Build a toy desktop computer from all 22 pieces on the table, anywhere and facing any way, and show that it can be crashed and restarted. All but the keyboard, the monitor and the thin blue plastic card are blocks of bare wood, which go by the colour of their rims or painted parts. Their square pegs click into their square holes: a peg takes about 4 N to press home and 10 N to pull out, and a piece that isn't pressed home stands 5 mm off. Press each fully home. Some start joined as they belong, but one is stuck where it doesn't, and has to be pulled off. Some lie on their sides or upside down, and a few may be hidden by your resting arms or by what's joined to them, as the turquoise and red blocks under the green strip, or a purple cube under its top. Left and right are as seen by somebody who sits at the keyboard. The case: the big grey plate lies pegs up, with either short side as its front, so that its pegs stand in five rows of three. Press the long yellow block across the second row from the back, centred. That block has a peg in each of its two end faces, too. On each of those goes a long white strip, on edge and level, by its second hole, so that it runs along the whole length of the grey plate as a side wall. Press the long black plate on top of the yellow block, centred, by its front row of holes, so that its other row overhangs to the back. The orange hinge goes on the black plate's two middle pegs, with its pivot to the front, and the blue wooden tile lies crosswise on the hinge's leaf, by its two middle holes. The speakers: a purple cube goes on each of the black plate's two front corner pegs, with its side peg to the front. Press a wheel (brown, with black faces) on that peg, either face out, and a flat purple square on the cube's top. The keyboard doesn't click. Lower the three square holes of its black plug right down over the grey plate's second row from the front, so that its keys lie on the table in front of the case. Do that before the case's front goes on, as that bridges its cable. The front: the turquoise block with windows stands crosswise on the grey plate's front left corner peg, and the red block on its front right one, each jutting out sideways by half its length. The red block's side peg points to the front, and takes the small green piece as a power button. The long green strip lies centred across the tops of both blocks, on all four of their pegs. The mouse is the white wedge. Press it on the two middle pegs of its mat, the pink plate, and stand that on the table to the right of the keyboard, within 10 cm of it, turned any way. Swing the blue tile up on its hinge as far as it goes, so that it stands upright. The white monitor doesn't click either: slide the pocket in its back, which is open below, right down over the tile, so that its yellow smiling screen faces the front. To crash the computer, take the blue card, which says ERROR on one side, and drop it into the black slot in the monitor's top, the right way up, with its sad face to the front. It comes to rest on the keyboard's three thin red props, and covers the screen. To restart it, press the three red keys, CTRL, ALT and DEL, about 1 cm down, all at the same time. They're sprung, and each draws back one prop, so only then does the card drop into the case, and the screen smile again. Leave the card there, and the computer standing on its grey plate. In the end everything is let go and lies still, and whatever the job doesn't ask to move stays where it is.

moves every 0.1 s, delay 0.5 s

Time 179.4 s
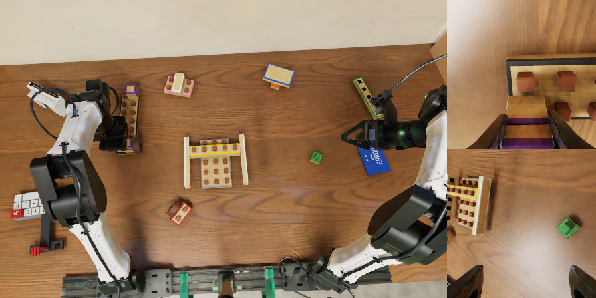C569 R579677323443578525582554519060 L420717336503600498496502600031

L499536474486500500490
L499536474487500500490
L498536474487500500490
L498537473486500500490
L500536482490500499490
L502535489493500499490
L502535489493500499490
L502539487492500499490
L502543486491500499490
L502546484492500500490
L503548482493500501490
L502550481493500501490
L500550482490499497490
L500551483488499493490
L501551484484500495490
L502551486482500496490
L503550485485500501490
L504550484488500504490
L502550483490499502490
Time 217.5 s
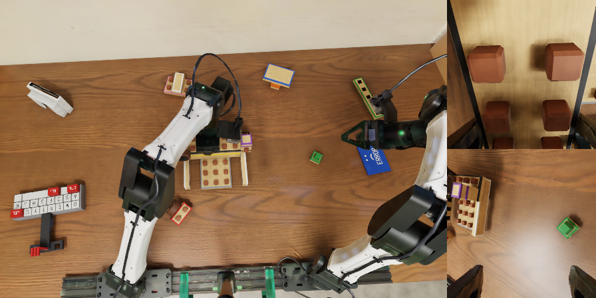C569 R579676323443578525582554519060 L487713335494600497505497400063

L500500500
L499507498
L498508498
L498508498
L498507498
L498506498
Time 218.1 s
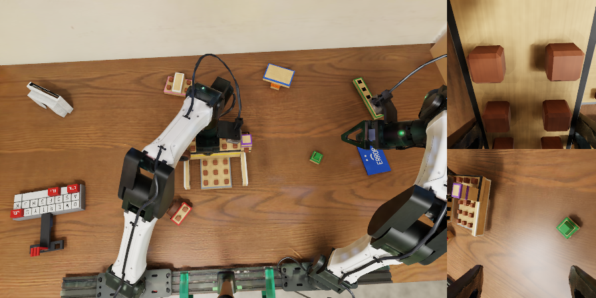C569 R579676323443578525582554519060 L487713335494600497505497400063

L498505498
L498505498
L498505498
L498505498
L498505498
L498505498
L497505498
L498505498
L498505498
L498505498
L497509496498500504490
L495516494498500506490
L495523493496499507490
L493528490494499509490
L493533489492499509490
L491539488491500510490
L490543486490500511490
L489549484488500512490
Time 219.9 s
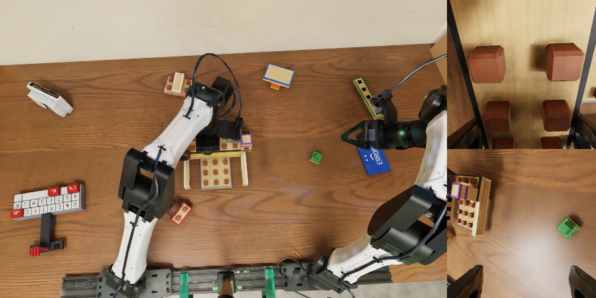C569 R579676323443578525582554519061 L487713335494600497504498400063

L488552484488499512490
L488553483489499511490
L488555483489499510490
L488556483489499509490
L488558483489499509490
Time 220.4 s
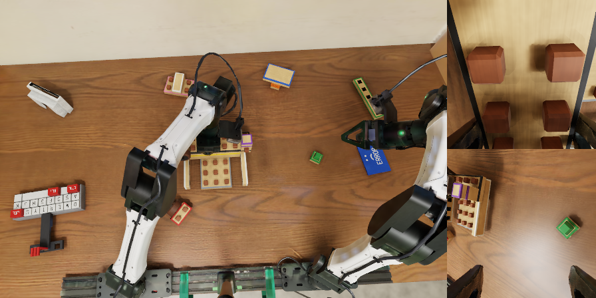C569 R579676323443578525582554519061 L487713335491600496505496400063

L487559482489499509490
L487561482489499509490
L487562482488499509490
L486562482488499509490
L487562482488499509490
L486562482488499509490
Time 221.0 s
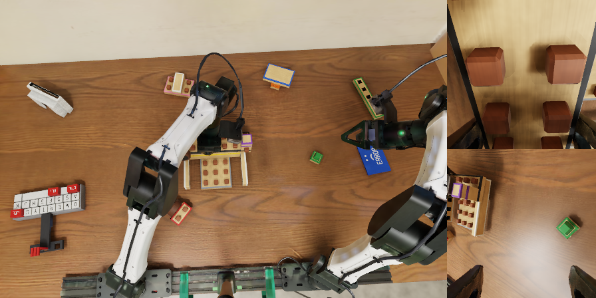C569 R579676323443578525582554519061 L487713335490599496505496400063

L486562482488499509490
L486563482488499509490
L500500500500500500490
L500500500
L499506499
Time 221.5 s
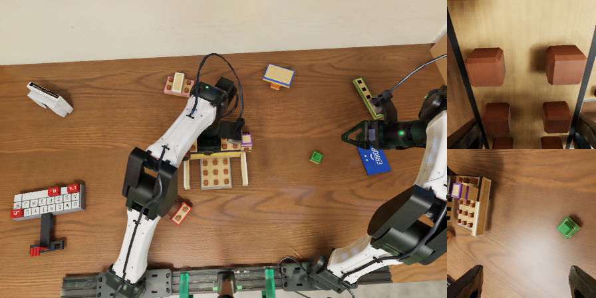C569 R579676323443578525582554519061 L487713335490599496505497400063

L498507499
L498506499
L498505499
L498505499
L498506499
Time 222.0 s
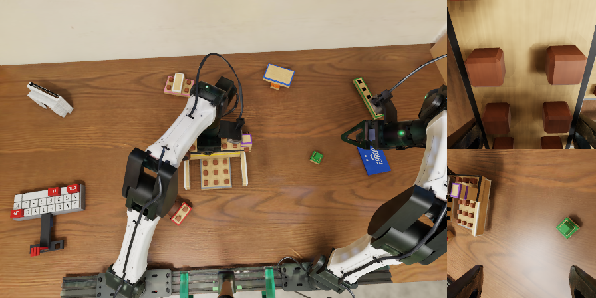C569 R579676323443578525582554519061 L487713335490599497505497400063

L498506499
L498505499
L498505499
L498506499
L498506499
L498506499
L498505499
L498510497499500503490
L497517495499499506490
L496523493496499507490
L496529492494499508490
L495534491493499508490
L494539489492499509490
L493545488490499510490
L492550486489499511490
L492553485489499510490
L491555485490499510490
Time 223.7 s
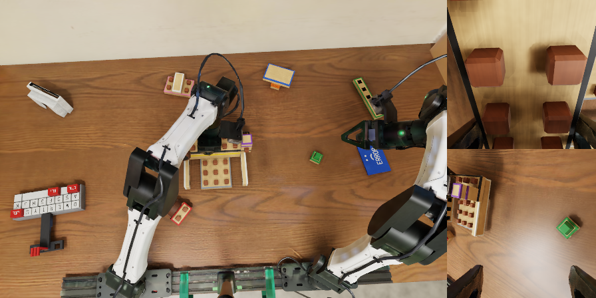C569 R579676323443578525582554519061 L487713335488599496505497400063

L491557484490499510490
L490559484490499510490
L490560485490499509490
L490561484490499509490
L489563484490499509490
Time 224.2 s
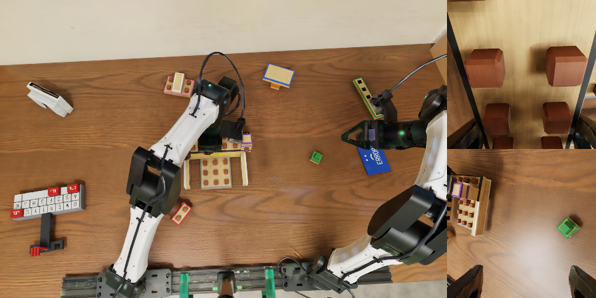C569 R579676323443578525582554519061 L487713335487599495505495400063

L489563484490499510490
L489563484490499510490
L489562484490499509490
L489562484490499509490
L489562484490499509490
L489563484490499510490
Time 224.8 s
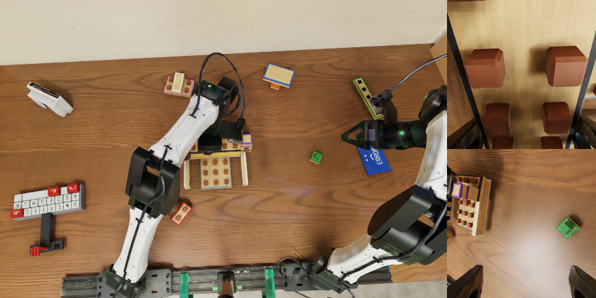C569 R579676323443578525582554519061 L487713335487599496505496400063

L500500500500500500490
hold
L499508498
L498508499
L498508499
